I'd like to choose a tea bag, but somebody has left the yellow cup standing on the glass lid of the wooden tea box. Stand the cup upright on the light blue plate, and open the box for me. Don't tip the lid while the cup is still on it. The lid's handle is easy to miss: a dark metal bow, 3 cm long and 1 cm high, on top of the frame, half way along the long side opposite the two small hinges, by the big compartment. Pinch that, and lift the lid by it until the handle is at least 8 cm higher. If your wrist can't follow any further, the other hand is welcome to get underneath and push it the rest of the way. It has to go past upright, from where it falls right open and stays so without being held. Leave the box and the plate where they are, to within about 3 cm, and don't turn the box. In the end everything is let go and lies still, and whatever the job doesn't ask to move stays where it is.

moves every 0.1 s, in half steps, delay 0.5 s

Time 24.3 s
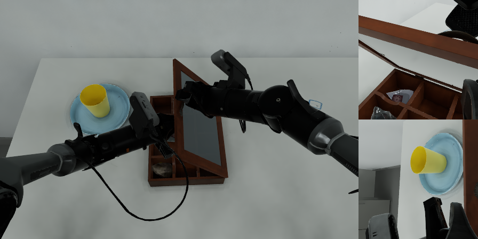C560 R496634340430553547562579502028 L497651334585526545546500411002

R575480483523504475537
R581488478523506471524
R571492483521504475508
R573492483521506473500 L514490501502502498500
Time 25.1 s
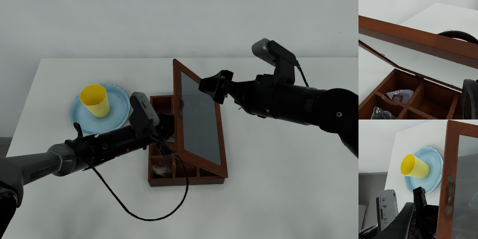C560 R517619332441556558576564515098 L497651334585526545546500411002

R563498483519506475500 L542478504
R567498481521506471500 L546478504498502504500
R575498477523508467500 L554478506
R561498481519506473500 L544484504
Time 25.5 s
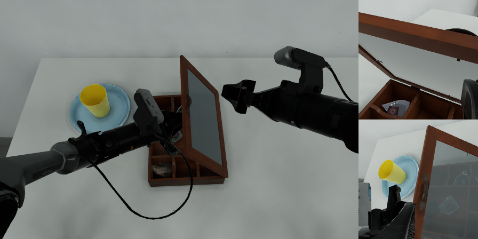C560 R528618329450557565584551519098 L502648334587524543544500410002

R565498479521506471500 L552492504498500506500
R573498477523508467500 L558500507496500506500
R559498481519506473500 L544504508496498506500
R561496479521508469500 L546508508496498506500
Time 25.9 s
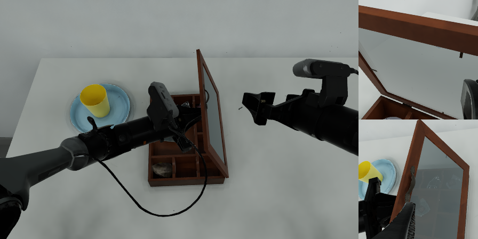C560 R537618325460557572590538521098 L509644335588525541542501409002

R569496475522510465500 L554512510496498506500
R555496481519508473500 L550514510496498506500
R532494495511504485500 L538516508496498506500
R512492501508502494500 L522516507498498504500
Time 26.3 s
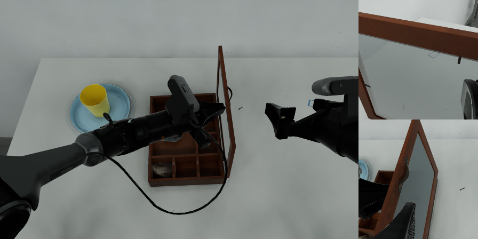C560 R549618321473554580596519520098 L520640335589525539540501408002

R504494504506500498500 L514514507
R502494502 L496508504498494504500
R502494502 L480498501500492504500
R500496502 L454488494502486504540
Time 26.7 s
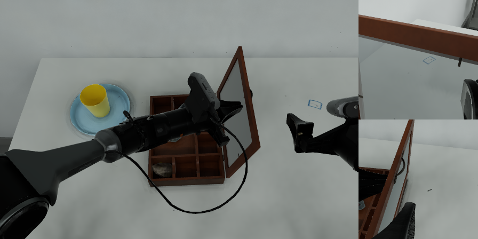C560 R557618317483551584598504518098 L528640335589526538539501408002

L431480487504482504540
L417482482504478504540
L411486480504476504540
L409492480502476504540
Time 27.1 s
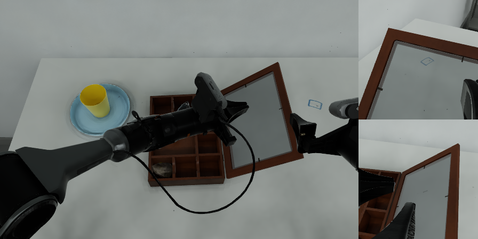C560 R558618317484550585598502517098 L531641335589526538540499408002

L409500478502478506534
L409508476500478508518
L407512474500478508506
L431514485500484508500
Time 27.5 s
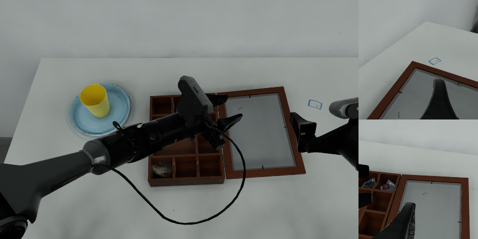C560 R558617318484549586598502518098 L520635332585524548549501413065

L431518483498484508500
L425524479498484508500
L417528474498482508500
L433526481498486508500
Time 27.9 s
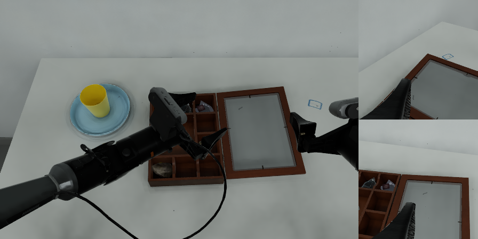C560 R558618318484549586598502518098 L506634327579524557558502419099

L443526485496488508500
L449528486496490508500
L453530486496490508500
L459528486496492508500
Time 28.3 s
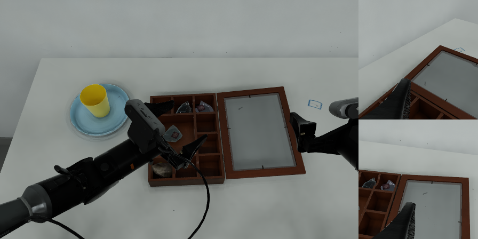C560 R558618318484549586598502518098 L495635323574524563565503424099

L465524490498492508500
L469522489498494508500
L474522491498496506500
L476522491496496506500
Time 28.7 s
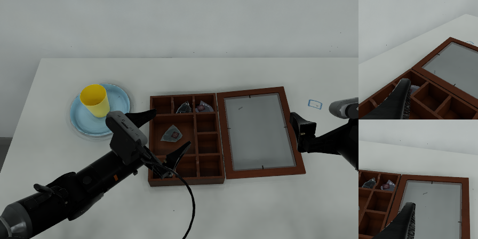C560 R558618318484549586598502518098 L489636321570525567568503427099

L478522491496496506500
L476520491498496506500
L480518493498498506500
L486516495498498506500
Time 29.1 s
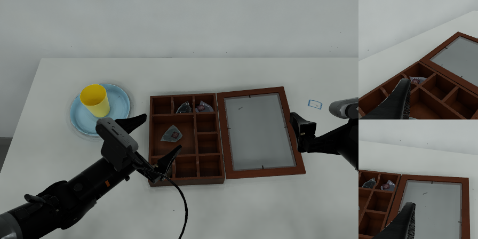C560 R558618318484549586598502518098 L484638319567526569571503430099

L490514496498498506500
L492514496498500508500
L492516496496500506500
L494516496496500506500
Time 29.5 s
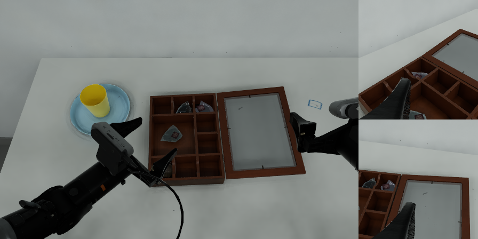C560 R558618318484549586598502518098 L482639318566526570572503431099

L496512496
L496508498
L498504498
hold
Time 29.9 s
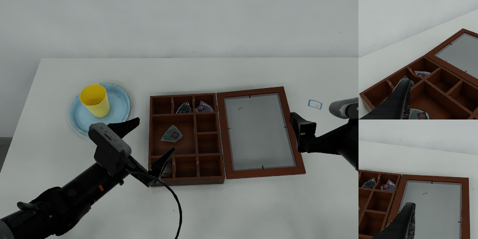C560 R558618318484549586598502518098 L481639318565527571573503432099

hold
hold
hold
hold
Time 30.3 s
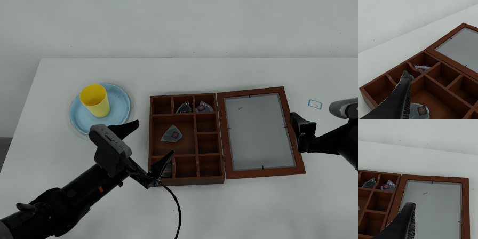C560 R558618318484549586598502518098 L480641318565529571573504432099

hold
hold
hold
hold
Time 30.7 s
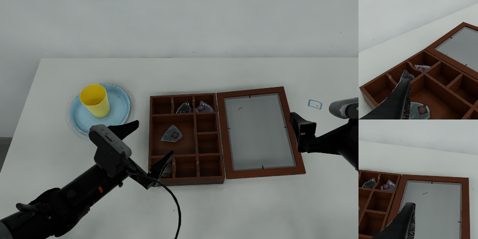C560 R558618318484549586598502518098 L480641318565529571573504432099

hold
hold
hold
hold
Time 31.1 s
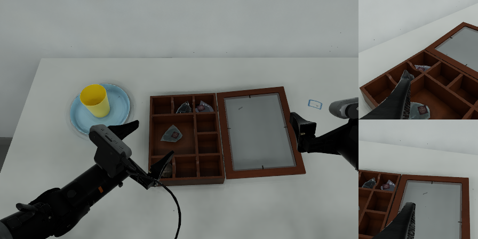C560 R558618318484549586598502518098 L480641318565529571573504432099

done
